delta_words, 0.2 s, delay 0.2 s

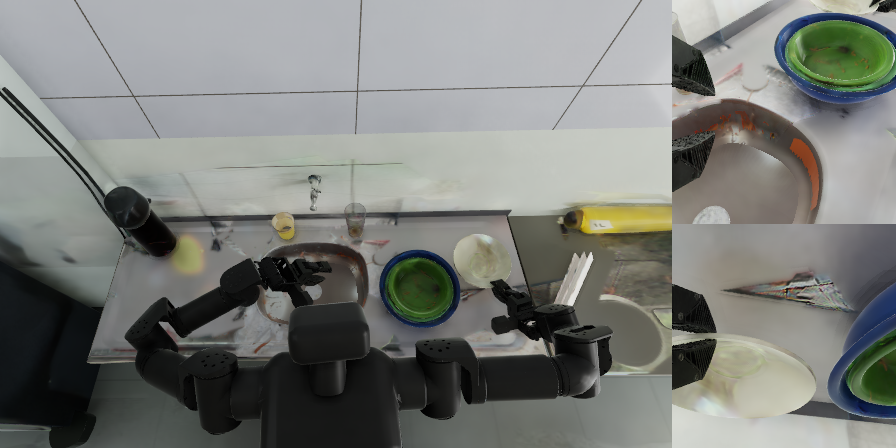R 549 1255 466, -23 58 78, -16 -81 56, 5. L -49 1158 468, 59 75 29, -63 66 -41, 34. Camera 1329, -1 87 50, 100 1 0

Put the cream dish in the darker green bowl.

R right 2 up 27 away 1 tipaway 1 close 5 L right 0 tipaway 0 open 1
